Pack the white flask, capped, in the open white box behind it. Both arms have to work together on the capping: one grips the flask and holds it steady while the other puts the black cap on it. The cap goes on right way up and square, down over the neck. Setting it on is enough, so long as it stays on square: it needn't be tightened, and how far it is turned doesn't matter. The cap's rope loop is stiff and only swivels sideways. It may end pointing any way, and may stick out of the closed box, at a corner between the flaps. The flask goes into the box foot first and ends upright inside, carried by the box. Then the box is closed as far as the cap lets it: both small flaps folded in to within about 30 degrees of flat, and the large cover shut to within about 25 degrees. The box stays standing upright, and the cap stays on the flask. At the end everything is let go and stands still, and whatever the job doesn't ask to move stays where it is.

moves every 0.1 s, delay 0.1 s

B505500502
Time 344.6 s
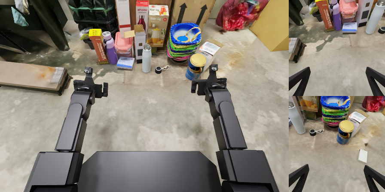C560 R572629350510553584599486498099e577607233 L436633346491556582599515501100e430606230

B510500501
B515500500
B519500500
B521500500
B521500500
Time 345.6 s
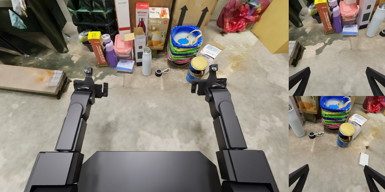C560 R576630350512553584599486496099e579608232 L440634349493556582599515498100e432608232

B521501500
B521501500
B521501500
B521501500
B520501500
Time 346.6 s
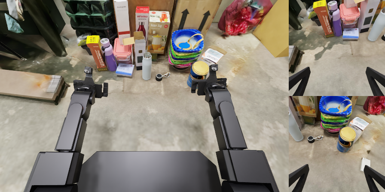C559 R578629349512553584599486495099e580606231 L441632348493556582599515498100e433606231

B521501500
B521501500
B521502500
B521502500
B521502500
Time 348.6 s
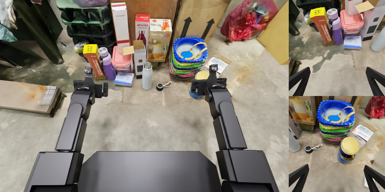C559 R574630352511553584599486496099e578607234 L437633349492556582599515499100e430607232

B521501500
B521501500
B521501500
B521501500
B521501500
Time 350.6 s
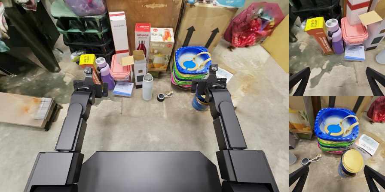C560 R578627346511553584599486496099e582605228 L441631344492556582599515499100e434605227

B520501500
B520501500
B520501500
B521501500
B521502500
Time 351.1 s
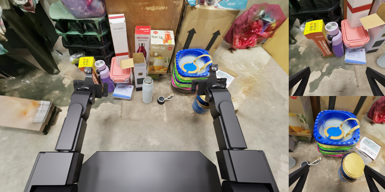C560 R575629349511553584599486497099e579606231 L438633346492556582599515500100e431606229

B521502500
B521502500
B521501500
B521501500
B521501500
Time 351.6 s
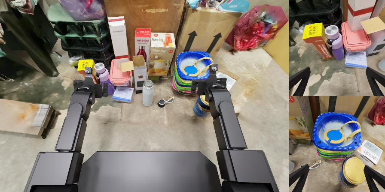C560 R575628347512553584599486495099e577605230 L438632347493556582599515498100e429605230

B521501500
B521501500
B521501500
B521501500
B521501500
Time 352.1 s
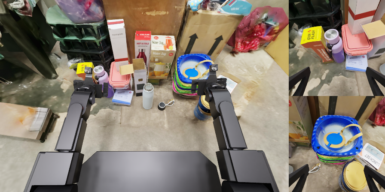C560 R575632350511553584599486497099e579609233 L438635347492556582599515500100e431609231

B521501500
B520501500
B520501500
B520501500
B521502500
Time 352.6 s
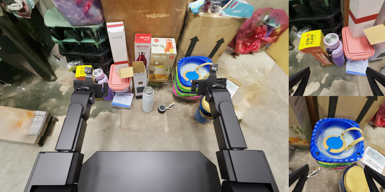C560 R571625346511553584599486496099e574603229 L434629345493556582599515499100e426603228

B521502500
B521502500
B521501500
B521501500
B521501500
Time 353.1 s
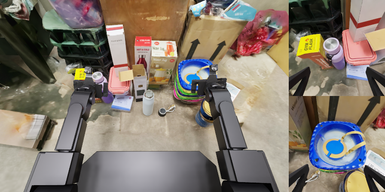C559 R575629351511553584599486496099e578607234 L438633349492556582599515499100e431606233

B521501500
B521501500
B521501500
B521501500
B521501500
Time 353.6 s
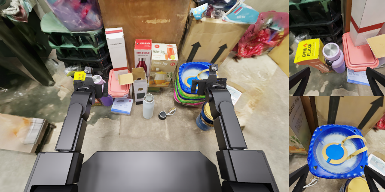C559 R578630351511553584599486496099e582607233 L442633349493556582599515499100e434607232

B521501500
B520501500
B515501500
B510501500
B506501500
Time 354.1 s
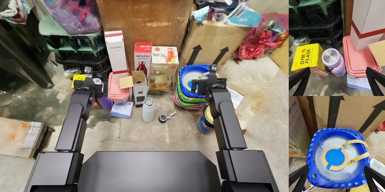C560 R579632348511553584599486496099e583610230 L442636345492556582599515499100e435609228

hold
hold
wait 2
R493502495498497500500 L504500496501504499500
R487504491497493499500 L509501492502508498500
R478506484495489499500 L511503485502512497500
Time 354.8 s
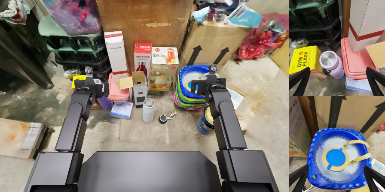C560 R574632349508555583599485500099e580609231 L442635347498554584599513494100e431609229

R474510478493486499500 L514506478503515496500
R474510477494485498500 L515507476503516496500
R473509478494485498500 L517508477502516496500
R473509478493485498500 L517506479503516497500
R473509478493485498500 L518507479503516496500
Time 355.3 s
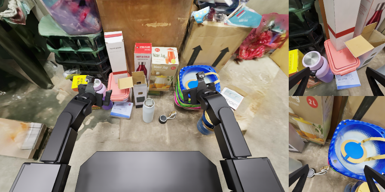C560 R559638339488565575595485528099e584608227 L451635339527546585594505467100e422606223

R475511479494485498500 L518512479502516496500
R476514480494485498500 L518516479501516496500
R478518482493485498500 L518520480501516496500
R479521484492486498500 L519522481501516496500
R483526489491486498500 L521524485501516497500
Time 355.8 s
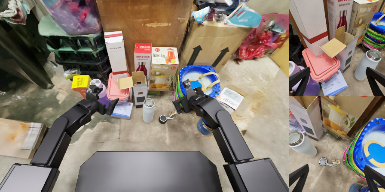C560 R547644330473572564585487551099e588607228 L462638331554535577582501442100e415603223

R484526494492485499500 L522524489502516497500
R491529501493486498500 L524523496503516496500
R494535502493486497500 L524527498502515497500
R496541503492487497495 L526533499501515497500
R498544505492487497495 L529535499502516497500
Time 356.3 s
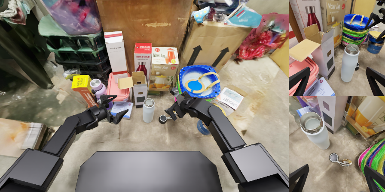C560 R536659328457579543566495575097e591604240 L476650325579523557558501419100e415601236

R502541506492488496500 L528533501501514497500
R504537505493490496500 L526529500500512497500
R503527503495493497500 L517524499499508499500
R501521500495495497500 L511519499498505500500
R499511500497497498500 L505510499499503501500
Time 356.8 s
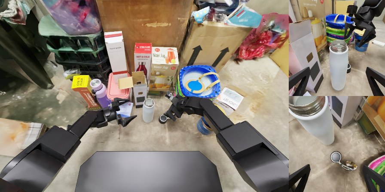C560 R537673330454584529553499585095e590601254 L487660324589516542542500409100e421600253

R497503501 L502505502
R494499502 L501499503
R494499502 L502499503
R494499502 L502498503
R495498502 L502498503
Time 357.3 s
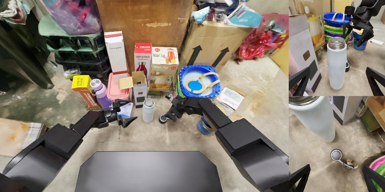C560 R537676330455585527552500585095e590600256 L488662324590517541541500409100e422600255

R496499501 L502499502
hold
hold
hold
R500506501e500507499 L500507500e500507500
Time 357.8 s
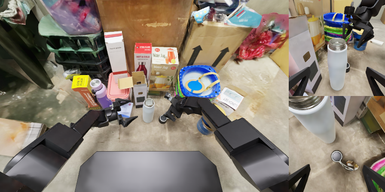C560 R536675330455585527551500586095e589600257 L488662324590517540541500409100e422600256

R500513501e500514499 L500514500e500514500
R500520501e500521499 L500520500e500521500
R500526501e501527499 L500526500e500527500
R501531500e501531499 L500530500e500531500
R501534501e501535499 L500534500e500535500
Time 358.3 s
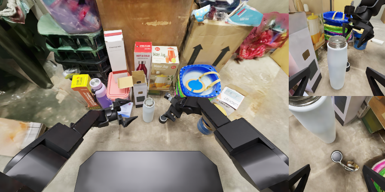C560 R535672328455585527550499587095e588597255 L487660321590518540540501408100e422596253

R501537500e501539499 L500536502e500539500
R501537501e504542498 L499536505e496541499
R501537502e507545498 L497535506500497499500e491544498
R502537502e510548497 L496536505e486547496
R502531501e513545496 L496530504e481544494
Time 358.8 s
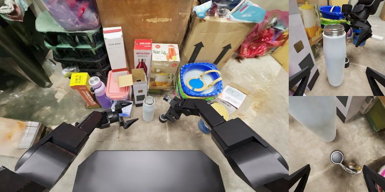C560 R534679328455585527551499586095e583599255 L487667321591519537538501407100e425599257

R502525501e516543494 L497524505499497499500e477541492
R502521501e517540494 L497521502e476539492
R503520501e517538494 L498520500e477537492
R503520501e516537494 L496522498e478535491
R507522499e516535494 L495522498e480534492
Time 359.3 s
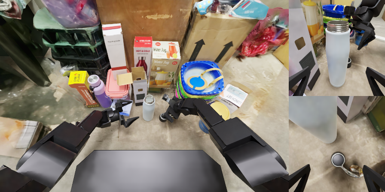C560 R532677335454585526551501586095e583598262 L488663330590518540541500409100e425598263

R509523498e516533494 L496522497e483533492
R510522499e515531494 L497523495e485532492
R509523498e513530494 L497524493e487530492
R508523497e512528495 L497526491e489529492
R508524496e510527494 L496527491e492528493
